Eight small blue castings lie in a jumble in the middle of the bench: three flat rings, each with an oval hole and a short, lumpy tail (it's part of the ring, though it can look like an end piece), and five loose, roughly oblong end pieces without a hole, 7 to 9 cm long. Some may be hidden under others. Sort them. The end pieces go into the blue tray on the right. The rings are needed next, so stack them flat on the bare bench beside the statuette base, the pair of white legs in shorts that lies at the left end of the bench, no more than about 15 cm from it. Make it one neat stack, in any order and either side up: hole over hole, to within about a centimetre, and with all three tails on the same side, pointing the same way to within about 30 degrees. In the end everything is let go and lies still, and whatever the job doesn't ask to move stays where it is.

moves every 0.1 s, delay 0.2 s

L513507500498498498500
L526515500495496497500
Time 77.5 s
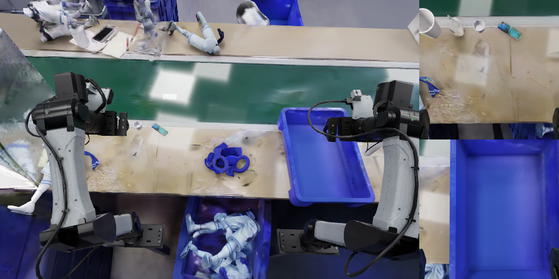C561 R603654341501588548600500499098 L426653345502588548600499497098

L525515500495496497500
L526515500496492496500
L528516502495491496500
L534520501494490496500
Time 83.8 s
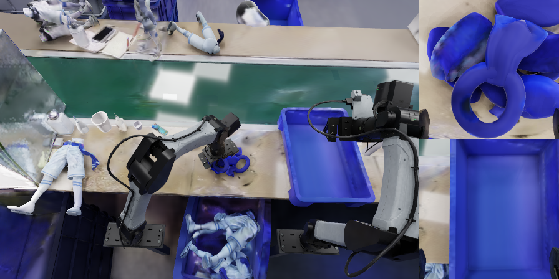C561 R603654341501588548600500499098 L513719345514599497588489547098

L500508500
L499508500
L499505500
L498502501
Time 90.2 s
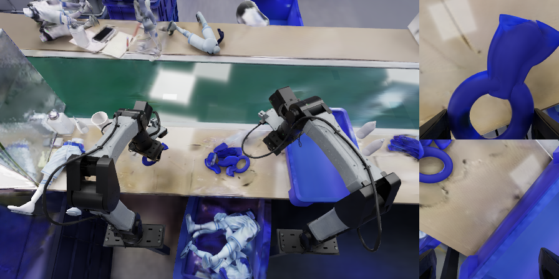C561 R560684346505599516575486565081 L442709346505600499586495450065

R471511511497484498500 L467506497501522503490
R469515510496483498494 L466508496501523504490
R466516510495481499494 L464509497501525504490
R468514509496483499500 L468509496500522503490
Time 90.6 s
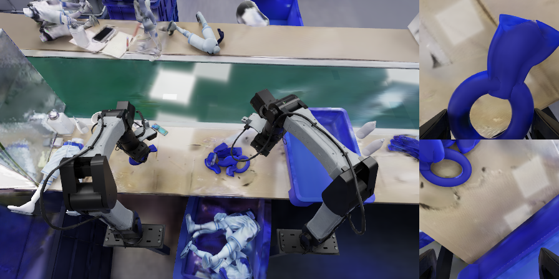C561 R552689349507599511563487576078 L431709346504600500576497435065

R467517508494482499500 L467514496499523503490
R466518507493481500500 L467519497499524503490
R469517506494483501500 L470521496498522503490
R471521503493483501500 L475530493495522503490
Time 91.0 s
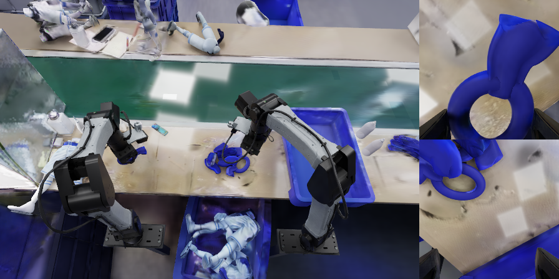C561 R542696352508599507549490587076 L419709347501600504562502422065

R474521503493483501500 L480534492495522502490
R476521503493483502500 L482535491495520502490
R482516501495487502500 L489529490494516501490
R487510500497492502500 L495527491495511501490
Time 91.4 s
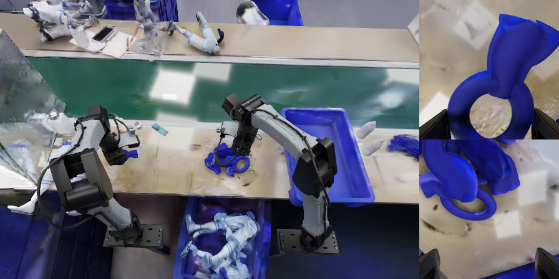C561 R534704353509600501534496594076 L410716347499600504546504411065

R490505499499495502500 L499527492496507500490
R491506499499497502500 L500527491495504500490
R492507499499497502500 L500525490495502499490
R494509498499498502500 L501523491495501500490
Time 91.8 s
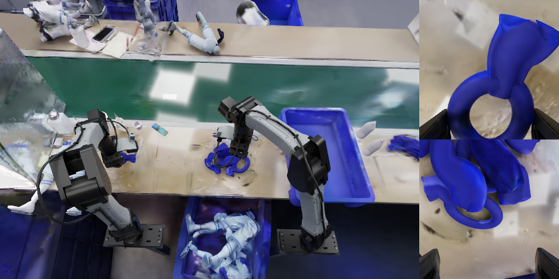C561 R533706352509600499529498596076 L409720347498600504538504408065

R494510497498498501500 L501523491495501500490
R496511494497498501500 L501523491495501499490
R496511494497498501500 L501523490495501499490
R496511494497498500500 L502520490496501499490
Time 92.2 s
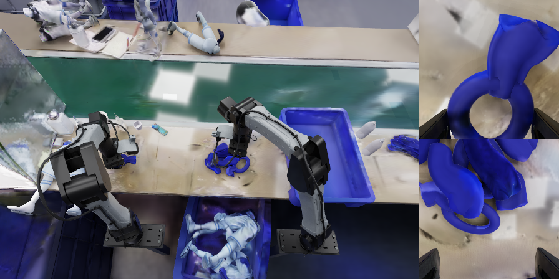C561 R532707353508600500529497596076 L408724347498600503537504407065

R496508494498498500500 L502517490496500499490
R496507495 L503515490496500499490
R497507495 L502514491496500499490
R498506496 L503514491496500499490
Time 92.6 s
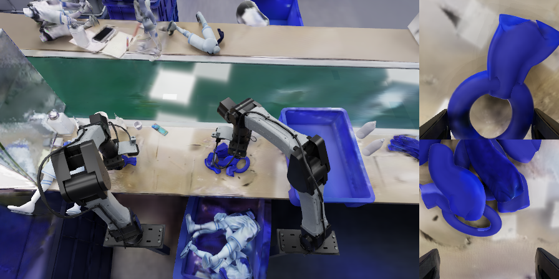C561 R532708353508600500528498596076 L408725347498600503537504407065

R498506496 L503513491496500499490
R498505496 L502511492496500499490
R498504497 L501506496
R498503498 L500502499
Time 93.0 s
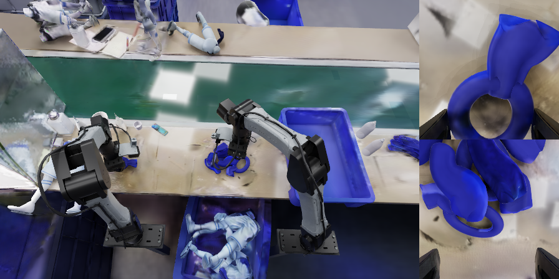C561 R532709352508600499528498596076 L409728345499600500537501407065

hold
hold
hold
hold
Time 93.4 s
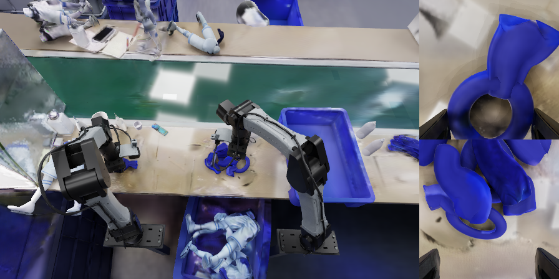C561 R531710352508600499527499596076 L409729345499600500537500407065

hold
hold
R499503499 L500500500500500500534
R498505498 L500500500500500500534
R498507496 L500500500500500500526
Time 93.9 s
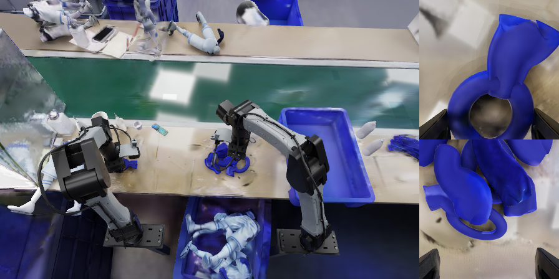C561 R531710352507600499527499596076 L409729345499600500537500407071

R498508496
R498508495499501500500 L499491502
R498507496 L498482505
R498506496 L497467508
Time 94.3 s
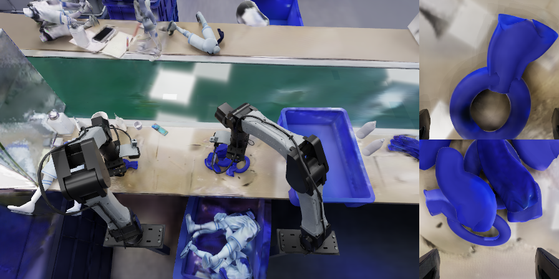C561 R530713350508600498526500597076 L409729345499600500537500407097

R498506496 L496455512503500501500
R498505497 L496458512505500502500
R498504497 L496455512507500502500
R498504498 L497455510506500502500
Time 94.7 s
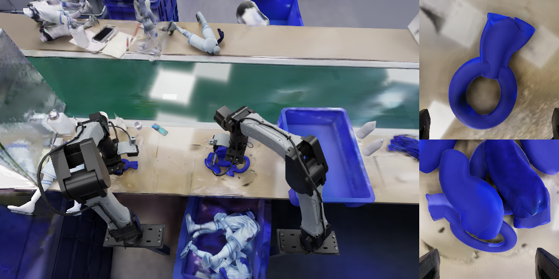C561 R529715349508600498525500597076 L409721344501600495537495407097

R499504497 L497455510506500502500
R499503498 L497461510506500502500
R500507498 L497472508506500502500
R501510500 L498480507506500502500
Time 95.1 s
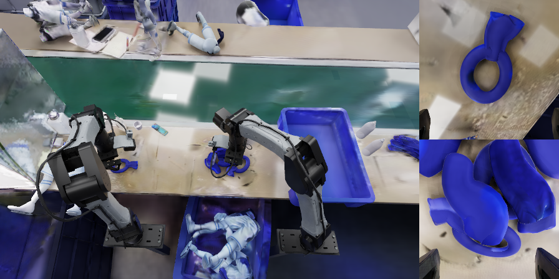C561 R529717348508600498525500597076 L409711345501600495537495407097

R502511499 L498484505505500502500
R502510499 L499484505505500501500
R502509499 L499484505505500501500
R502508500 L499484505505500501500
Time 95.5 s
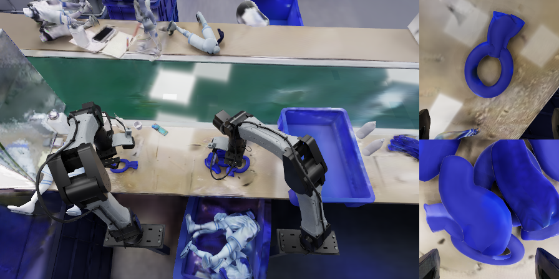C561 R529721348507600498525500597076 L408711346500600495537496407097

R502508500 L499486505505500501500
R502508500 L499491504
R502505500 L500497501
R502502500
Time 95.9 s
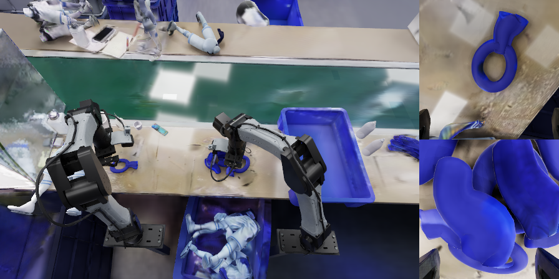C561 R529723348507600498525500597076 L408706347498600500537501407097

hold
hold
hold
R501500501500501500460
R501500501500501500460
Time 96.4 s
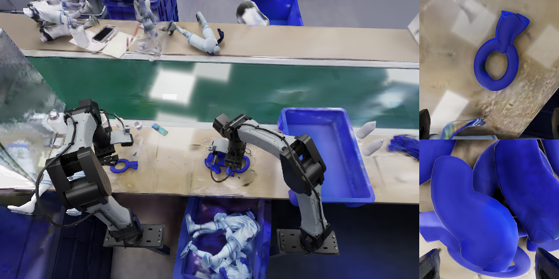C561 R529724348508600498526500597076 L408706347498600500537501407097

R501500501500501500460
R501500501500501500460
R500500500500501500460
R500500500500500500460
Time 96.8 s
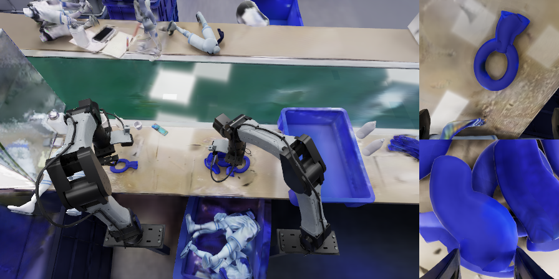C561 R529724348508600498526500597044 L408706347499600500537501407097

R499494501
R498489503
R500477503
R501465505
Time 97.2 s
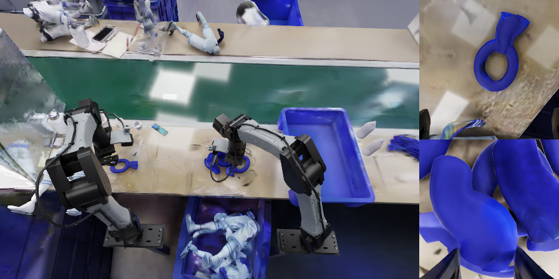C561 R529724347508600497526501596044 L408706347499600500537501407097

R508453507503500503490
R515444508504500504490
R512451510506499505490
R503460513508499506490
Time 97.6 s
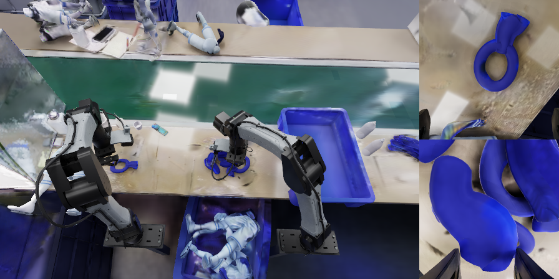C561 R533718345512599491528505596044 L408706347499600500537501407097

R498472509507498505490
R499478506505498504490
R499479506505498503490
R499479506505498503490
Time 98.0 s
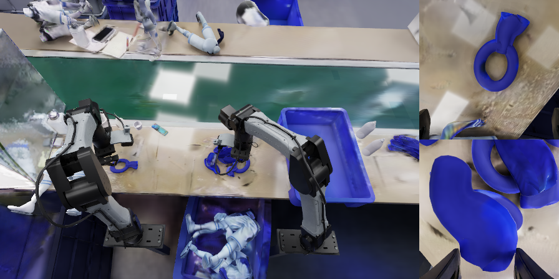C561 R534713347510599494528503596044 L408706347499600500537501407097

R498481506505499503490
R499486505504499503490
R501493503
R502499501
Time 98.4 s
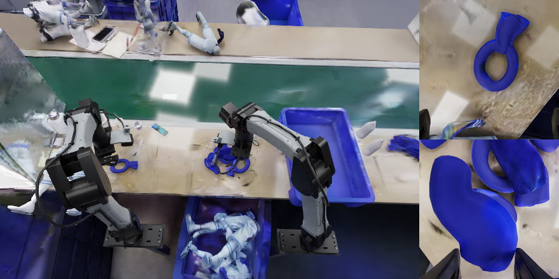C561 R533708348507600498526500597044 L408706347499600500537501407097

hold
hold
hold
R513496497500501500490
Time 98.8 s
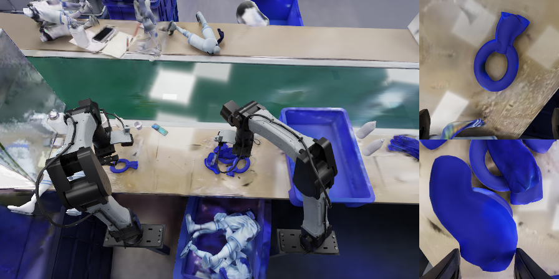C561 R534707349506600498526500597044 L408706347499600500537501407097

R527490494501502501490
R535487490501503502490
R539488487
R539493486499501502490
R540497486499501502490
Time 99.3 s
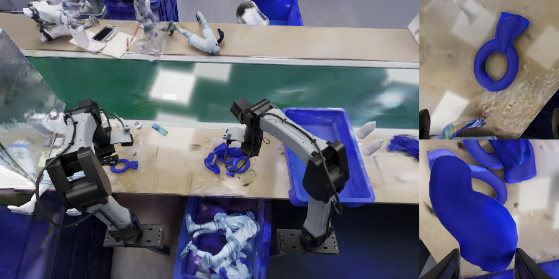C561 R544701348504600501530498595044 L408706347499600500537501407097

R529501488
R528501489499500502490
R531502487499500502490
R539502486499501502490
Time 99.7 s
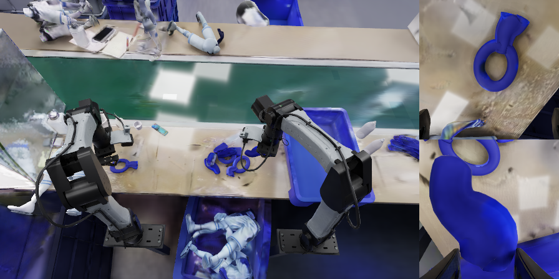C561 R556697345502600502532497595044 L408706347499600500537501407097

R529502489
R528504489499499503490
R531507487498499503490
R538508485498500503490
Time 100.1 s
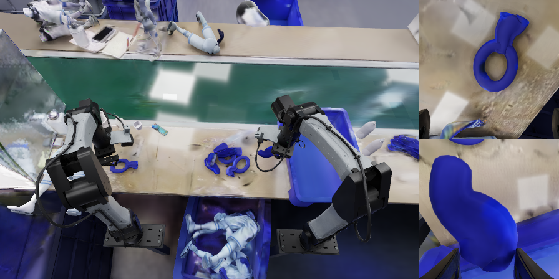C561 R567695343500600504535496593044 L408706347499600500537500407097

R527507488498498502490
R527508488499497503490
R530510487498498504490
R537510485498499504490
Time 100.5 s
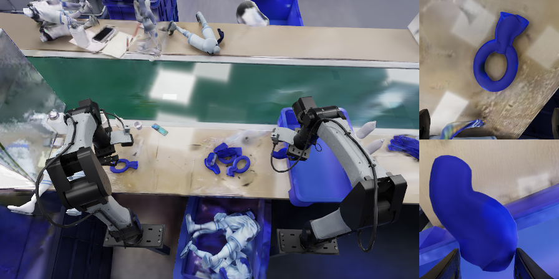C561 R579694341498600505538496593044 L408706347499600500537500407097

R526509489499498503490
R525511488499497503490
R528513488498498504490
R535515486498499504490
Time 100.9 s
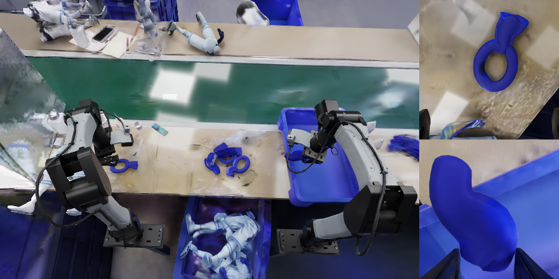C561 R592694338495600506540496591044 L408706347499600500537500407097

R525514489498498504490
R521521489499497504490
R521528490500497505490
R526535487498498505490
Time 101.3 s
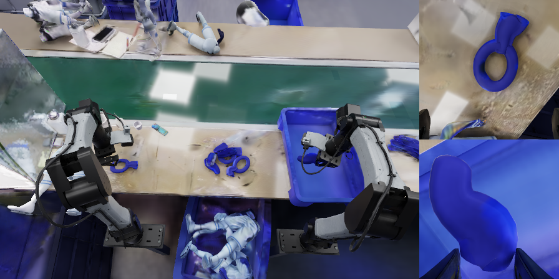C561 R603696336494600507543496590044 L408706347499600500537500407097

R516529489497498505490
R508536491497497505490
R503546493496497505490
R503555490495498506490
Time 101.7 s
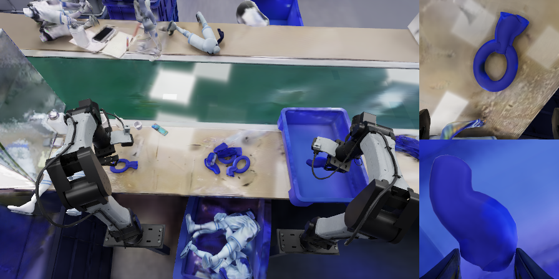C561 R612702335493599511544493590044 L408706347499600500537500407097

R500546489494499506490
R496546489494499505490
R494549491495499504490
R492547489494499505490
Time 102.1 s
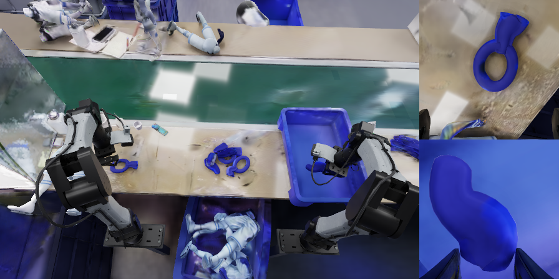C561 R615714335492599512543493590044 L408706347499600500537500407097

R491542486493500506490
R492537489495500505490
R492529489495500504524
R490522488494500505524
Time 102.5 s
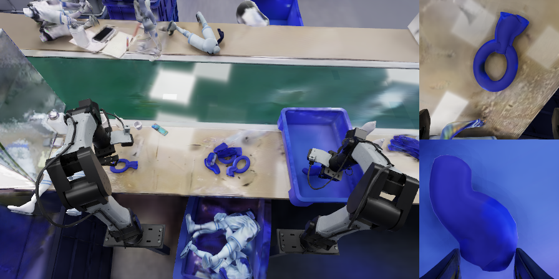C561 R616724335492599511543493590044 L408706347499600500537500407097

R491517489495500504520
R492516490495500504500
R492516490495500504500
R492516490495500504500
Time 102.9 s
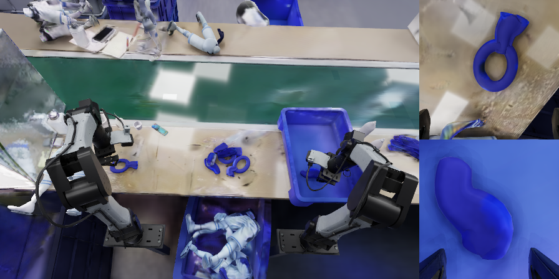C561 R615725335491599511543494590066 L408706347499600500537500407097

R494497494496500503500
R498477501
R499452507
R502434516505500498500
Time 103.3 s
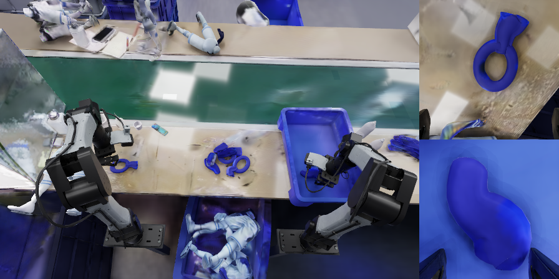C561 R613727330486599502543504590066 L408706347499600500537500407097

R492428519507504496500
R481430519506508496500
R469447518504513497500
R466462517503518497500
